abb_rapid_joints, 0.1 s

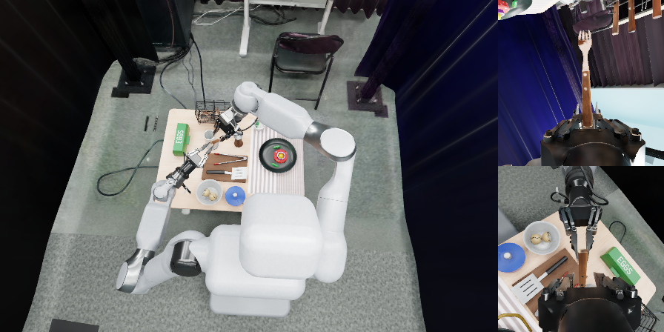R joints 48 83 -77 67 43 3 -67, 490 186 322, -12 44 -89, 62 74 28, 34. L joints 83 -48 -39 -110 143 22 -34, 463 206 320, 71 -67 22, 61 74 27, 16. Camera -21 28 1351, 35 1 -94, 5 -100 1
T_ROB_R: MoveAbsJ [47.9,83.1,-76.5,67.1,43.0,2.6,-66.9], vmax, fine, tool0;
T_ROB_R: g_MoveTo 34.0;
T_ROB_L: MoveAbsJ [82.7,-48.0,-39.1,-109.6,143.0,22.1,-34.4], vmax, fine, tool0;
T_ROB_L: g_MoveTo 15.9;

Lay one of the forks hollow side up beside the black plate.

T_ROB_R: MoveAbsJ [46.5,83.9,-75.9,67.1,41.4,1.9,-66.4], vmax, fine, tool0;
T_ROB_R: g_MoveTo 33.6;
T_ROB_L: MoveAbsJ [82.7,-48.0,-39.1,-109.7,143.0,22.1,-34.4], vmax, fine, tool0;
T_ROB_L: g_MoveTo 0.0;
